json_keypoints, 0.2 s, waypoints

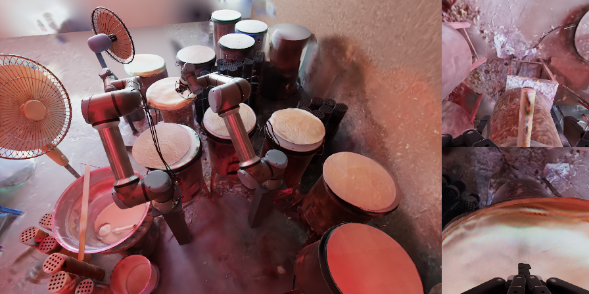R 801 125 887, 44 24 -87, -50 87 -1, 0. L 760 469 860, 13 -31 -94, 92 38 0, 88. Camera -548 115 1823, 62 -14 -77, -22 -98 0
{"right": {"points": [748.2, 96.2, 991.2, 805.7, 116.7, 887.4, 795.8, 134.1, 887.3]}, "left": {"points": [744.5, 506.3, 973.3, 809.8, 489.5, 860.4, 710.4, 448.4, 860.2]}}

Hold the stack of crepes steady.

{"right": {"points": [748.4, 96.0, 984.3, 805.8, 116.5, 880.4, 795.9, 133.9, 880.3]}, "left": {"points": [747.4, 504.1, 961.2, 811.8, 485.8, 848.0, 711.9, 446.1, 848.6]}}
